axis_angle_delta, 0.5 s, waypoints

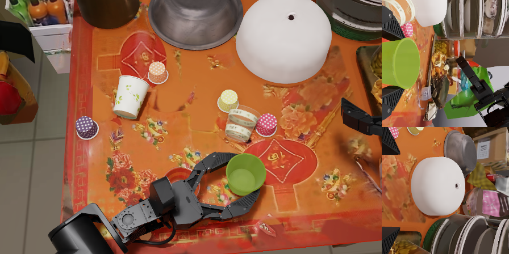R 482 -344 149, 78 22 -58, 27 -96 0, 108. L 356 -107 72, 38 -92 -11, -93 -38 -1, 74. Camera 152 23 782, 41 -4 -91, -9 -100 0

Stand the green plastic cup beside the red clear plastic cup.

left position: -0.2 0.5 -1.4; rotation: 0.78 0.58 0.22 2.2; gripper: 9.1
